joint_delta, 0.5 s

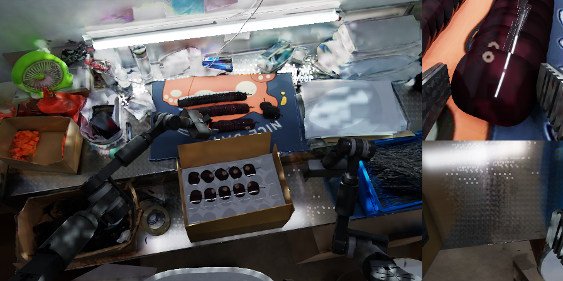R joints -70 75 101 -108 13 130 -7, 476 -436 173, 0 0 -100, -1 -100 0, 80. L joints -141 -101 144 -38 -66 42 39, 735 -22 168, 27 -70 -66, -90 -42 7, 58. Camera 53 -19 1314, 47 0 -88, -2 -100 -2

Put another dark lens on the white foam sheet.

L500513511470507507473492
